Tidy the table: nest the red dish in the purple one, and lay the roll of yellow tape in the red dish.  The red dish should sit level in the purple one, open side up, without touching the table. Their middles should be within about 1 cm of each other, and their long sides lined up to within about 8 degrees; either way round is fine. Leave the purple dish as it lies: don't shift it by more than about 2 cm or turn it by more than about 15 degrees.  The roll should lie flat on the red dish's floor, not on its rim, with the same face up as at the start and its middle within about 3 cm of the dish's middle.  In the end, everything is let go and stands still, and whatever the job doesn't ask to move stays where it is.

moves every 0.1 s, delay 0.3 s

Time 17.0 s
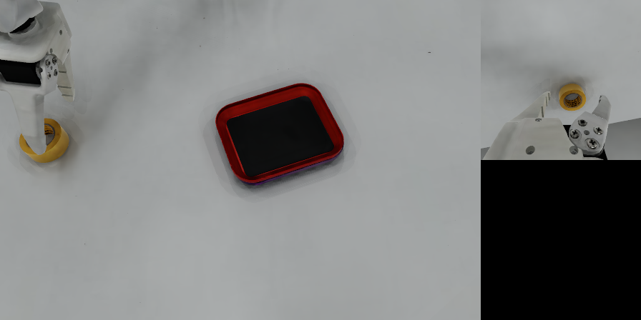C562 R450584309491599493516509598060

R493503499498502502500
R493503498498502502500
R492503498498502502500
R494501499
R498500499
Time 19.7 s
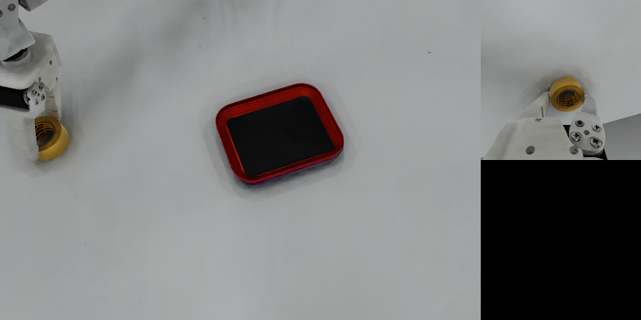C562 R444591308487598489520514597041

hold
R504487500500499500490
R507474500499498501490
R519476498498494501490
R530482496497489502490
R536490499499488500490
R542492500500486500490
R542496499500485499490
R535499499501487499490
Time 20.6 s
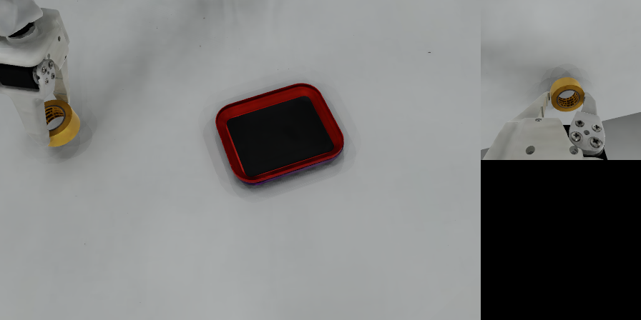C562 R451585308489599489514512598041

R533498498500486500490
R535498497500485500490
R529498497500487500490
R528499498500487500490
R533498498500485500490
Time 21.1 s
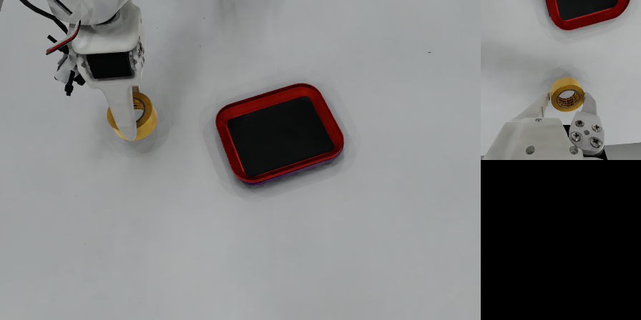C562 R471583307494599489490510599041

R526498498499487500490
R524498498499488500490
R526499498500487500490
R526498498499487500490
R520501499499490500490
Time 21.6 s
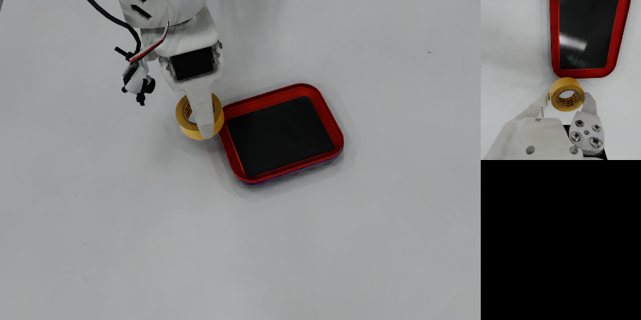C562 R485583307497600491468508594041

R516503499500492500490
R513503499499494500490
R510502499499495500490
R509502499499495500490
R508502499500496500490
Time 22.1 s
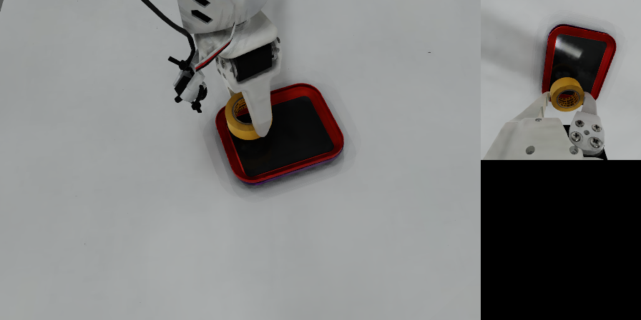C562 R495584306499600490452508588041

R508503499500496500490
R508503499500496500490
R507502499499496500490
R504501498
R502500499
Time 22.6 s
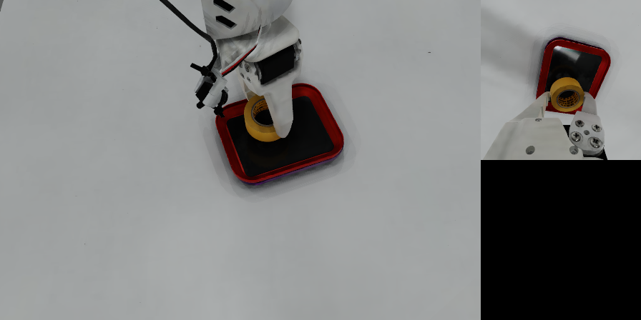C562 R499585306499600491447507584041

hold
hold
hold
hold
hold
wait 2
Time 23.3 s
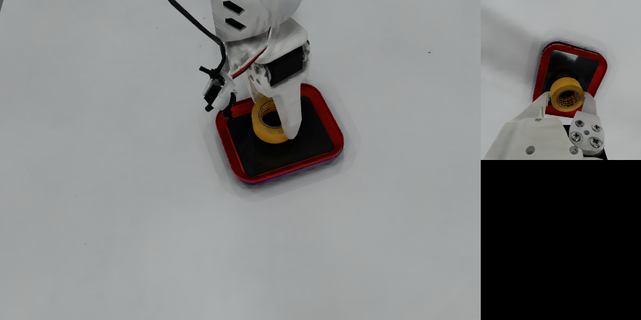C562 R500585306500599490445508583041

hold
R500503499
R500506500
R500508500
R500509501
R500509501
R500506501
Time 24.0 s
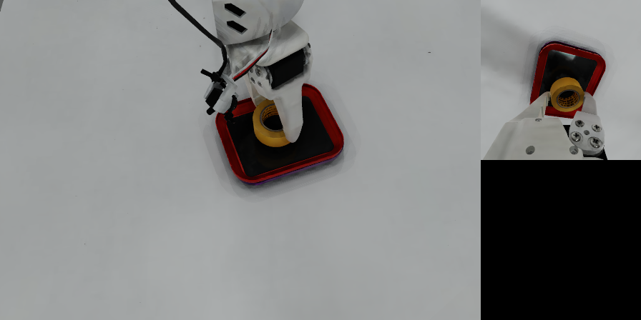C562 R501586305500599488445510583041

R500503501501500500514
R499502501501500500511
R500501501501500500510
hold
hold
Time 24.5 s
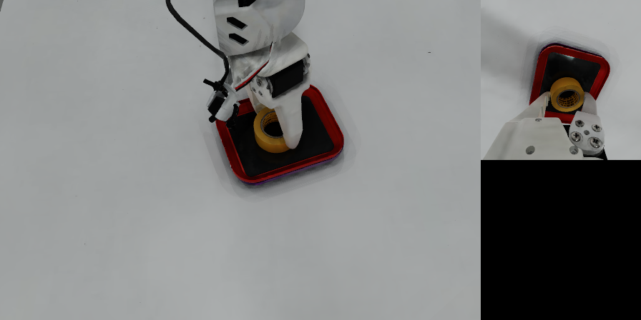C562 R501589305500599488445510583046

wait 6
R499492502
R499483504
R498474514
R497467522
R497474523
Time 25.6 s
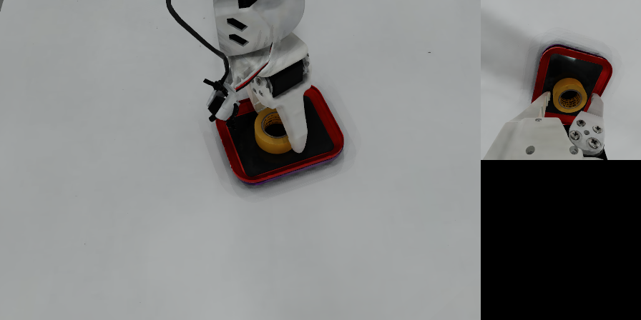C562 R500588307500600491445507583051

R498482518
R498491510
R499496503
R499498501
R499498500
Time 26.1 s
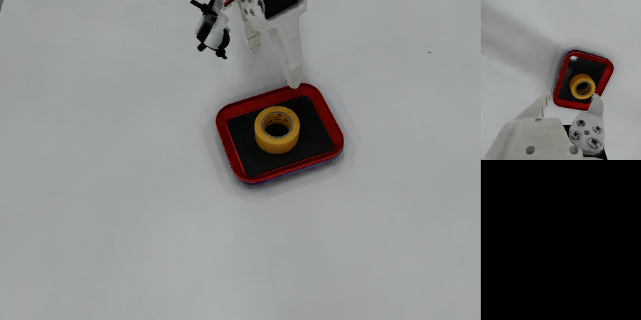C562 R500577315500599490445508583051

hold
hold
hold
hold
hold
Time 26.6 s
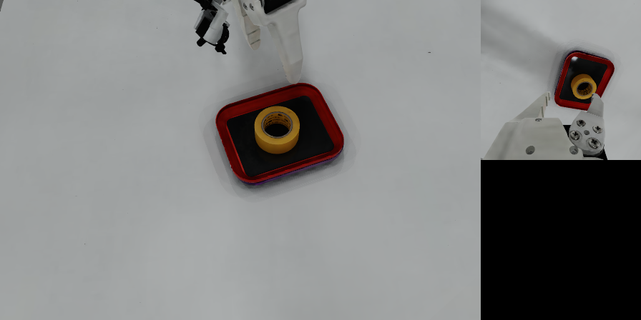C562 R500576316500600490445508583051

hold
hold
hold
hold
hold
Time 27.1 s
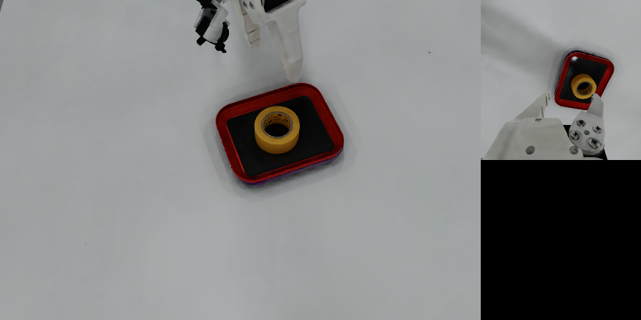C562 R500576316500600490445508583051

hold
hold
hold
hold
hold
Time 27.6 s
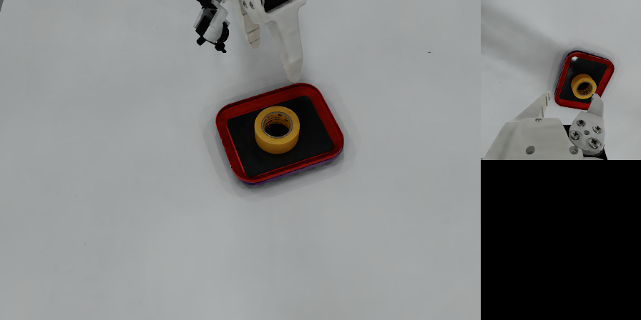C562 R500576316500600490445508583051

done
